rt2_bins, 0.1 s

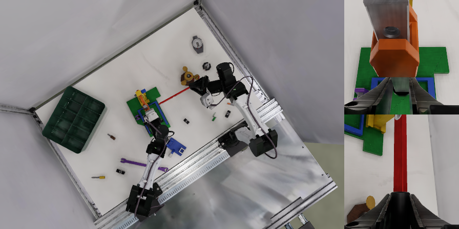R 336 -221 242, 41 83 -38, 74 -6 67, 20. L 370 17 153, 95 -12 -28, -12 -99 2, 16. Camera 205 -15 1425, 6 -4 -100, -56 -83 0

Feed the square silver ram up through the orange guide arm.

0 129 132 128 128 128 129 255 128 128 128 128 128 128 224
